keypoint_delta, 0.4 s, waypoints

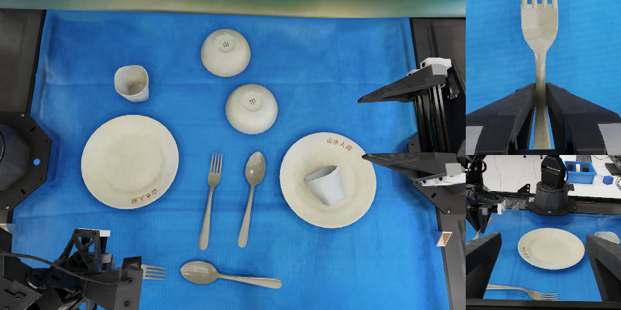R 182 366 125, -100 0 -2, -2 -4 100, 67. L -212 617 -69, 16 99 1, -7 2 -100, 6. Camera 678, 2 97 24, 100 -2 0

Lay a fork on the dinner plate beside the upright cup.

R500500500500499500500499500 L502494499505499501505500489
